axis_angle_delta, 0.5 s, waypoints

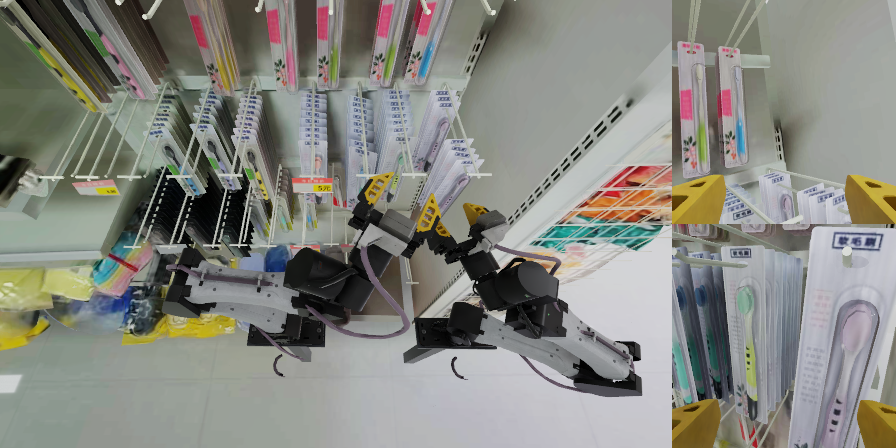R 167 -136 852, 92 37 12, 37 -93 1, 70. L 109 -10 1014, 73 -48 48, -48 -87 -13, 60. Camera -158 92 1382, 49 1 -87, 1 -100 0

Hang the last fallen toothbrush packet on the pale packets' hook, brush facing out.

done
